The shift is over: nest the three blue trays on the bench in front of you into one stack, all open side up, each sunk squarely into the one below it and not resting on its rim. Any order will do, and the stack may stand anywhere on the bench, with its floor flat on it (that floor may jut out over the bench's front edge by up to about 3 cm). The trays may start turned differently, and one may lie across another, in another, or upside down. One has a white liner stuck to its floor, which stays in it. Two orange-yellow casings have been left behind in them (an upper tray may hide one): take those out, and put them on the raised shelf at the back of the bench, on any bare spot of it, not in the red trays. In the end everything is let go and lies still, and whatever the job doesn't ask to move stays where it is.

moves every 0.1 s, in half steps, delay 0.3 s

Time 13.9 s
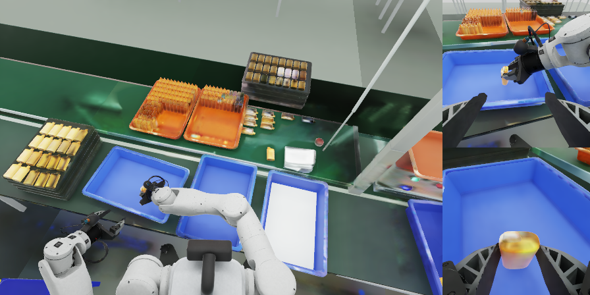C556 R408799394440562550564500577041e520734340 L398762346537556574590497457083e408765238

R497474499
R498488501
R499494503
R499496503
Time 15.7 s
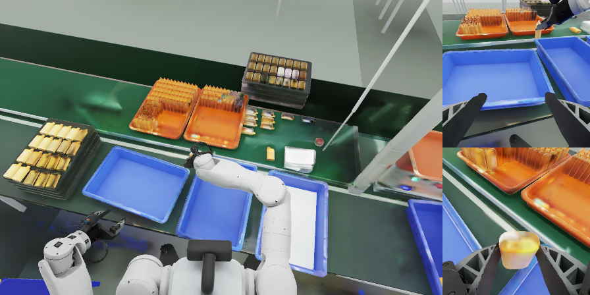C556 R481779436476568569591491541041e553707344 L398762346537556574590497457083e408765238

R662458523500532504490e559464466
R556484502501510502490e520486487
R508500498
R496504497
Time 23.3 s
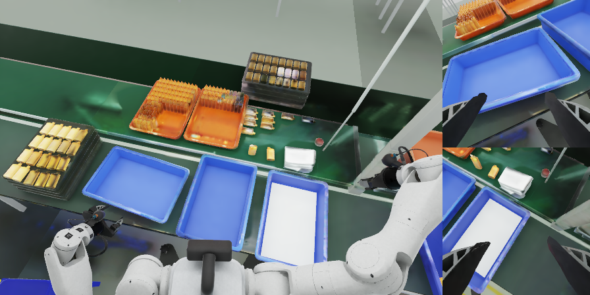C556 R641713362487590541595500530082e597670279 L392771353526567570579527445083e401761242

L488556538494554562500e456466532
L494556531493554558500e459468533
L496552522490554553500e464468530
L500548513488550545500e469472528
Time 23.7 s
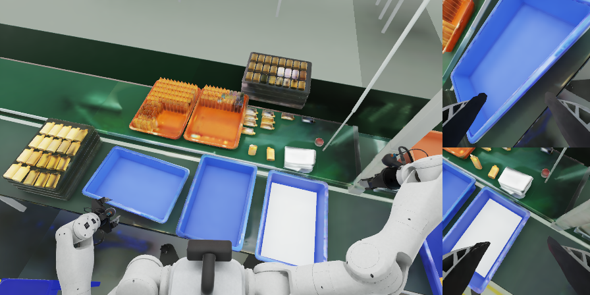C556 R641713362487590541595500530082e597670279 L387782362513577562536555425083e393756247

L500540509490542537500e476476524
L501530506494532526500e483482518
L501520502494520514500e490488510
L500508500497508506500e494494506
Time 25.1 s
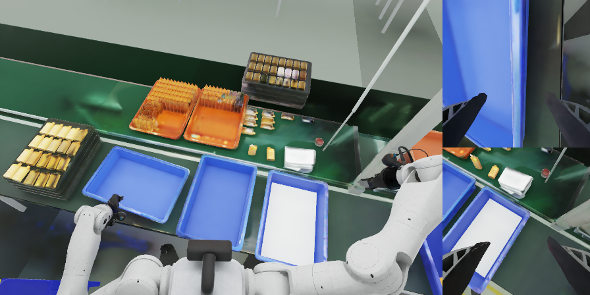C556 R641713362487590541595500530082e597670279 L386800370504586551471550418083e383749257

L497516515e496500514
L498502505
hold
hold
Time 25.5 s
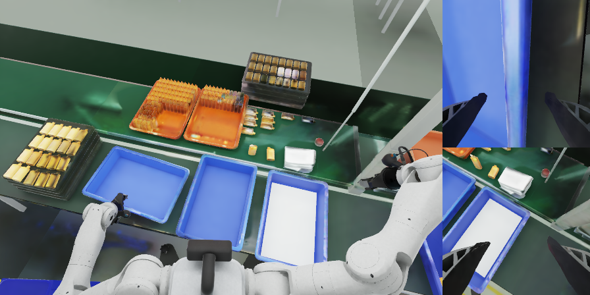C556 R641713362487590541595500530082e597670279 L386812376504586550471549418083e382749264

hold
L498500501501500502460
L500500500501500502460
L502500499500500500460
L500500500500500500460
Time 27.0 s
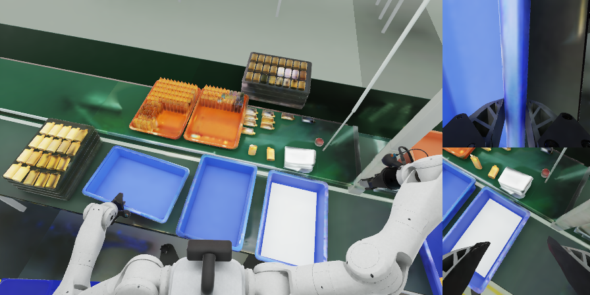C556 R641713362487590541595500530082e597670279 L386812376503586550471549418019e382749264

L505408504504502503490
L510404506504506503490
L515408503504506503490
L532414501504510503490
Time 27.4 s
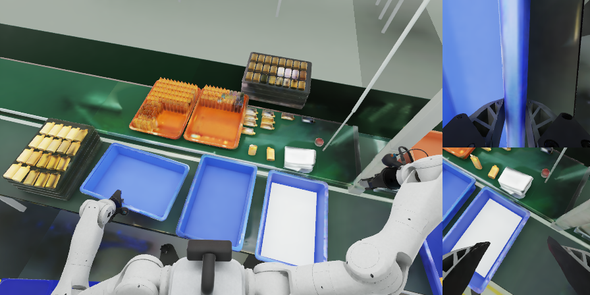C556 R641713362487590541595500530082e597670279 L387801375504587550471549417019e381748264

L545418499503512501490
L550428496503514501490e484464508
L551432498504516503490e483460507
L538454495502512504490
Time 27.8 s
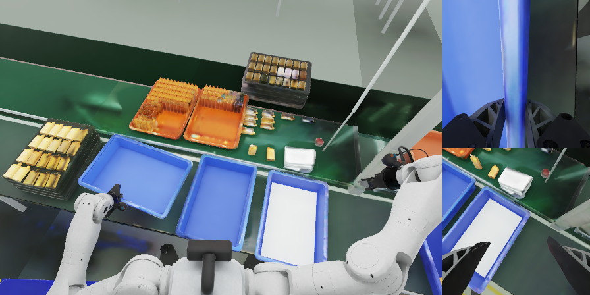C556 R641713362487590541595500530082e597670279 L392785374506587550467549419018e380745265

L523470497501508502490
L507482501
L502488504e495486498
L499494503e496488497
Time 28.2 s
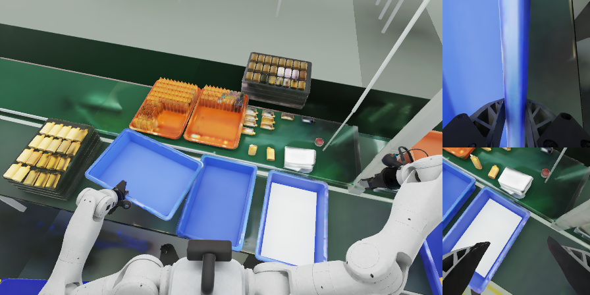C556 R641713362487590541595500530082e597670279 L401774373510586549460549423018e377740267

hold
L501496502
L499494503
L499496503
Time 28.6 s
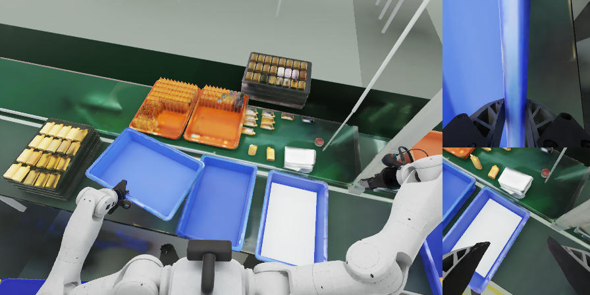C556 R641713362487590541595500530082e597670279 L402773373511586549459549423018e377738267

hold
hold
hold
hold
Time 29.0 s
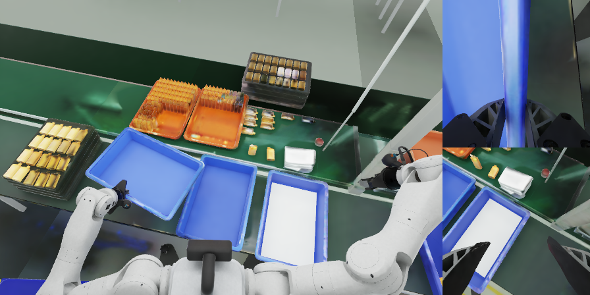C556 R641713362487590541595500530082e597670279 L402773373511586550459549423018e376738268

hold
L501496502501502502490e498496501
L507490510500508504490e493480508
L521480518502516508490e487458523
L537474528502524512490e483438536
L556472533501534515490e483424552
L582474535499542514490e488414570
L612480536497548511490e497412588
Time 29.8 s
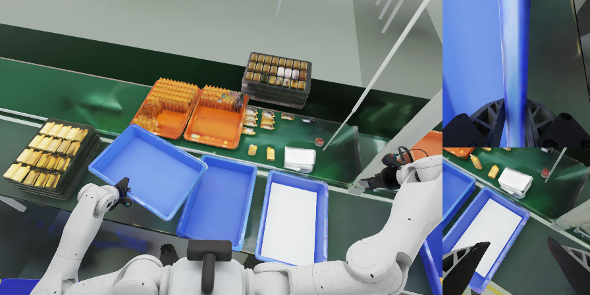C556 R641713362487590541595500530082e597670279 L404770376511586550451549428018e375732271

L639492528493554508490e509418602
L663506513491556505490e521428611
L677514496488558499490e533440614
L685518476488558495490e544456612
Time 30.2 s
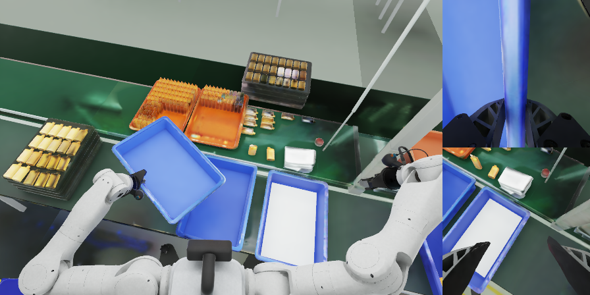C556 R641713362487590541595500530082e597670279 L424764384520587546428544447018e374716285

L680524459486552491490e549472605
L663524445484546491490e552484593
L635520444484540491490e549494578
L603516452486530491490e539500556
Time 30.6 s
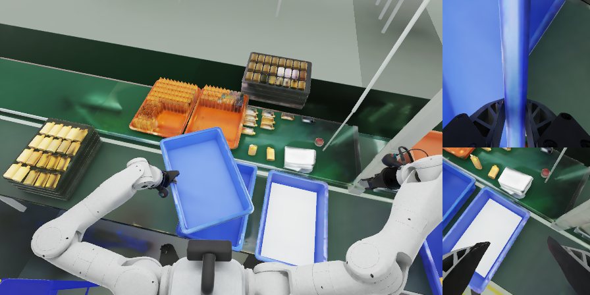C556 R641713362487590541595500530082e597670279 L460765382537588529413544477018e380705306

L561510470492516493490e524502532
L523506488496506497490e508502511
hold
hold
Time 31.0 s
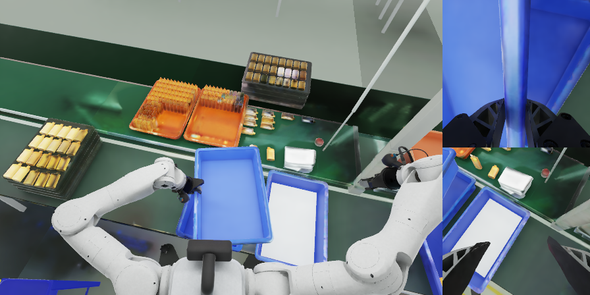C556 R641713362487590541595500530082e597670279 L485769372548587510413548495018e388704320

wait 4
L504500503e504498503
L515502508498502501490e516494517
L533504514499504503490e531490533
L553506519497506504490e550484548
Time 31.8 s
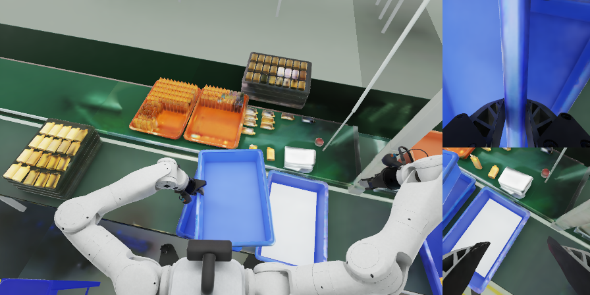C556 R641713362487590541595500530082e597670279 L486769371548587508413549496018e390704323

L571510523497508504490e570480560
L587514524498510505490e587480565
L602516521499512507490e604480567
L617518515499514507490e620480563
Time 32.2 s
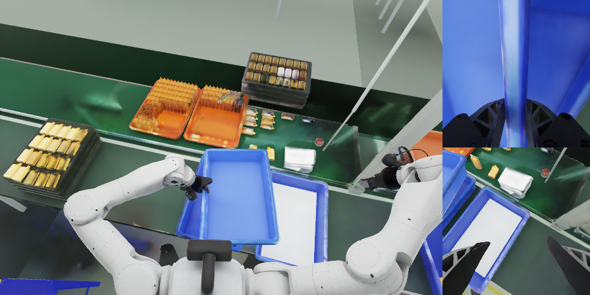C556 R641713362487590541595500530082e597670279 L494770374547588505412547498018e397701329

L626520507500514509490e630484553
L634522496502514508490e638488542
L639522485503514505490e639492528
L636522475503514505490e637496515
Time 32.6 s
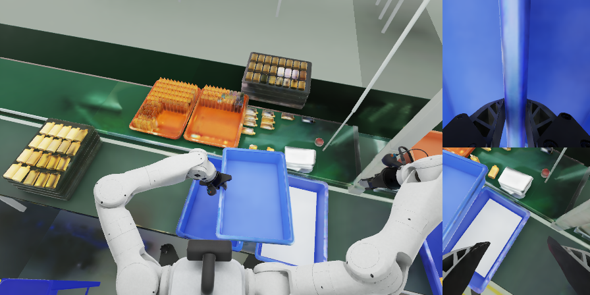C556 R641713362487590541595500530082e597670279 L515773379544590501410544504018e418698341

L630520467505514504490e631500503
L620520461505512504490e619504493
L605518460504510503490e604506487
L587516463505510502490e585506484
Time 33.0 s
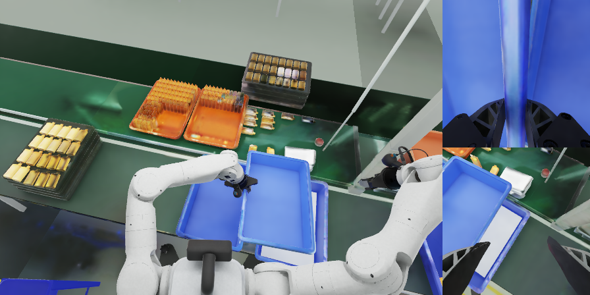C556 R641713362487590541595500530082e597670279 L541776376540592499409540513018e444696346

L565512470504508500490e560506486
L538508482e536504490
L513504495e516502496
hold
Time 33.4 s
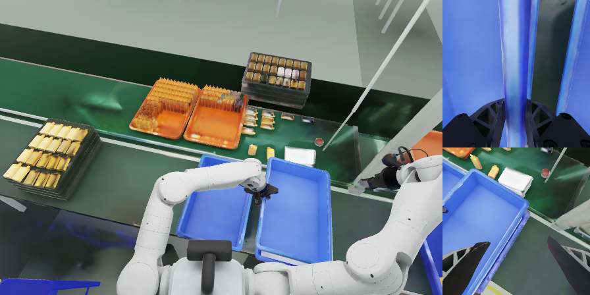C556 R641713362487590541595500530082e597670279 L561779368539592498410539521018e463697344

hold
hold
hold
hold
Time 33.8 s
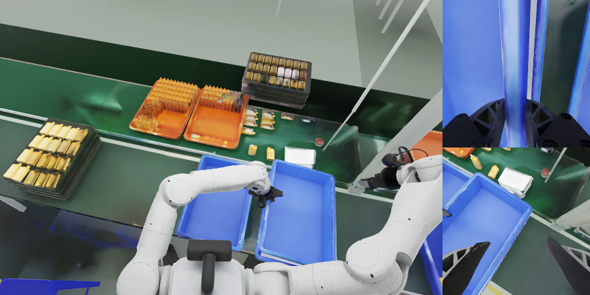C556 R641713362487590541595500530082e597670279 L564780366539592498410538522018e467698343

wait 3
L503504501
L503510501
L502518499
L502524499
L503526501e515500494
L503526501e519498492
L507516505
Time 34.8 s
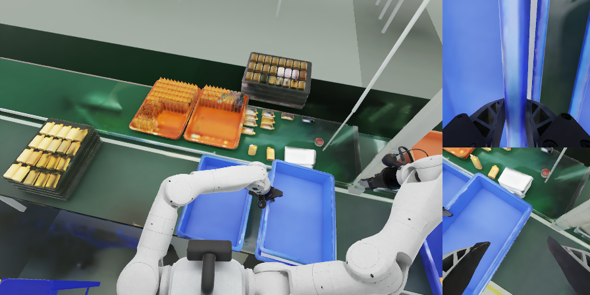C556 R641713362487590541595500530082e597670279 L565782367539592499410539522018e468698343

L516506509
L514510504
L504520500501500497490
L498526496502500495490
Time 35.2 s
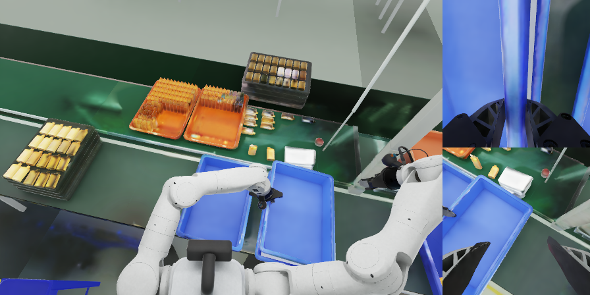C556 R641713362487590541595500530082e597670279 L566786368539592499410539522018e470699342

L494526497502500495490
L495520498
L495518498501500497490e499492498
L495518498502500495490e499490498
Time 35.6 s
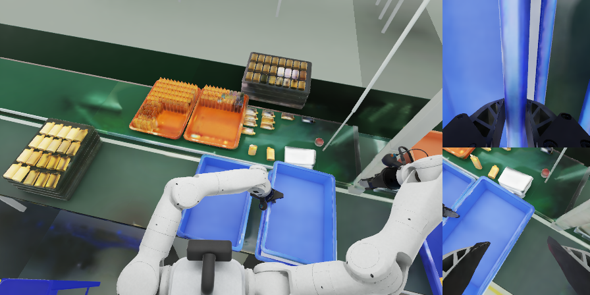C556 R641713362487590541595500530082e597670279 L568789368542591500412541522018e471701343

L492518498
L494516497501502497490
L496514500
L493514499
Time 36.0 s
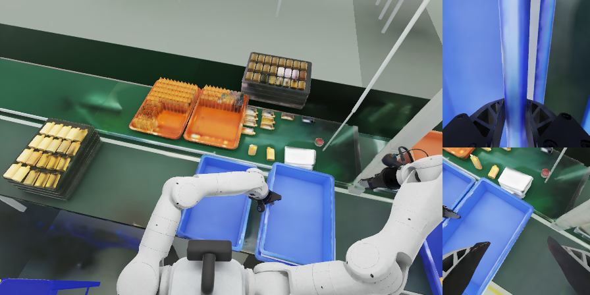C556 R641713362487590541595500530082e597670279 L567792368545589501413544522018e470700343

L495510498
L496510500501500497490
L497510499e503492496
L495512498e507492496
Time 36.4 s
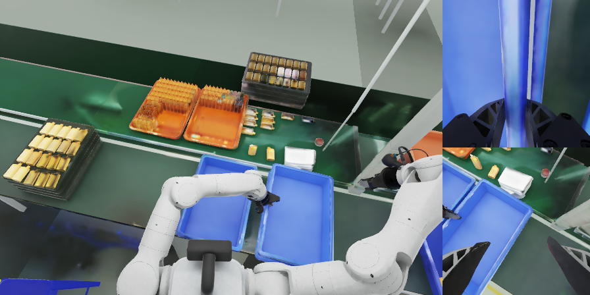C556 R641713362487590541595500530082e597670279 L566795368546589501413545523018e470701343

L497508499
L499508498
L501508497
L499508498
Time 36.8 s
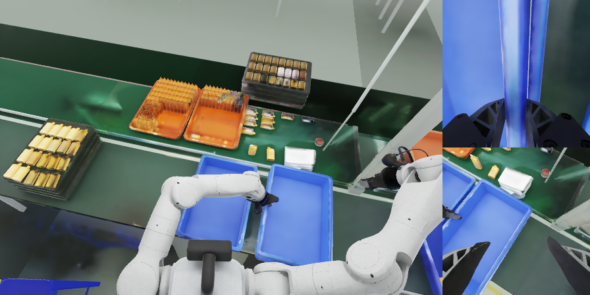C556 R641713362487590541595500530082e597670279 L566797368547588501414546523018e470700343

L499508498
L499506498
L499506498
L499508498
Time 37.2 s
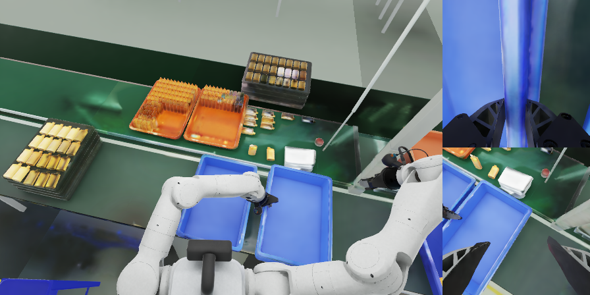C556 R641713362487590541595500530082e597670279 L566798368547588501414546523018e470701343

L499508498499500498490
L499508498
L499508498e507496496
L497508499e509494495
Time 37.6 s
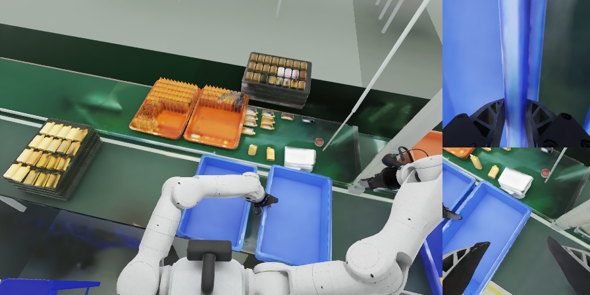C556 R641713362487590541595500530082e597670279 L566799368547588501414546523018e470701343

L499506498
L499506498
L499504498
hold
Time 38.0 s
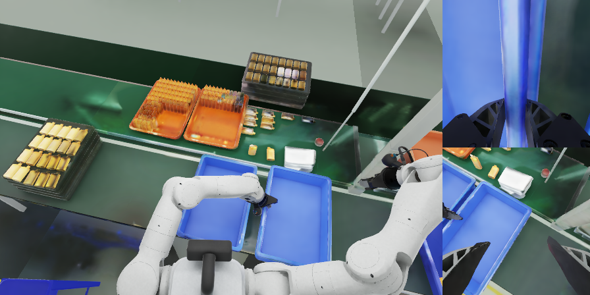C556 R641713362487590541595500530082e597670279 L566800368548588501414547523018e471701343

hold
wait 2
L500502500500500500514
L500502500500500500513
L499502498500500500510
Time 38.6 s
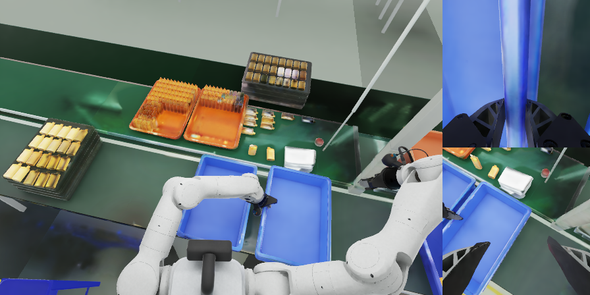C556 R641713362487590541595500530082e597670279 L566800367548588501414546523018e471701343

hold
hold
hold
L499502498500500500510
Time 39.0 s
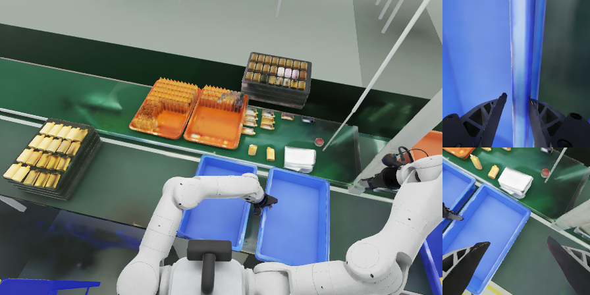C556 R641713362487590541595500530082e597670279 L566800368548587501415547523030e471701343

L499500498500500500510
L498500501500500500506
L496502502
L496502502
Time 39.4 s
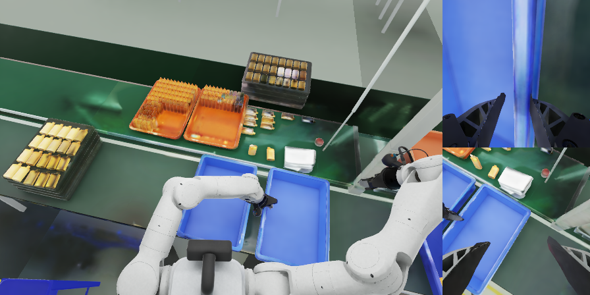C556 R641713362487590541595500530082e597670279 L566800367549587501415547523036e471701343

hold
L488482502500500500513
L476462502500500500513
L462426502500500500508
L454402502
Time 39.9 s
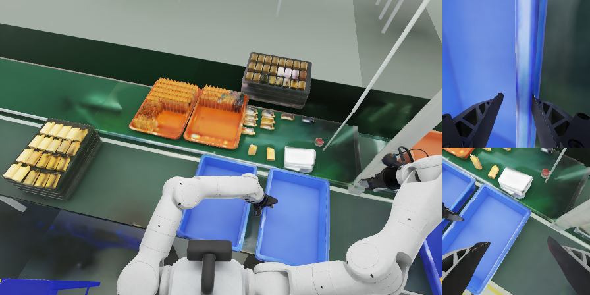C556 R641713362487590541595500530082e597670279 L565800367548587501415547523041e470700343

L441398513501500497508
L430406517501500497508
L438430520502498499505
L454448516
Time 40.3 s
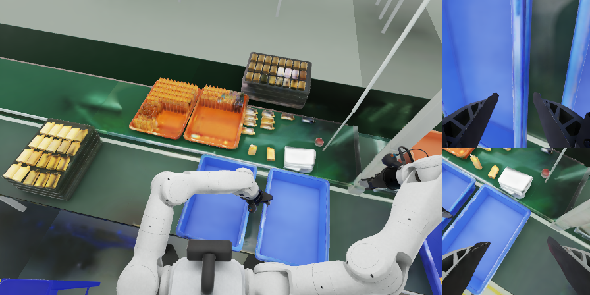C556 R641713362487590541595500530082e597670279 L556787367547588500414546523053e461690342

L478472505
L495486503
L504496498
L504498500
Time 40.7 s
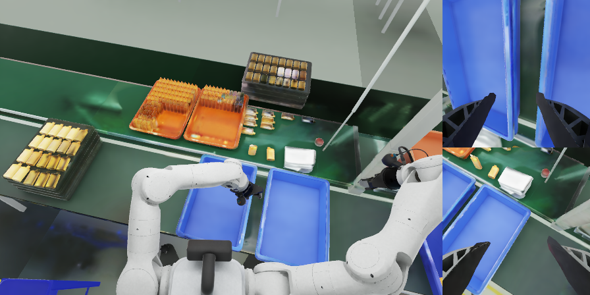C556 R641713362487590541595500530082e597670279 L545775369547588500414546523059e450681340

L504496500
L503496501
L502498499
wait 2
L494500510502500499500e494500501
L471504538507498496500e479500502
L432510577511496494500e458502502
L392518603513494495500e439504501
L360526611513494495500e425506499
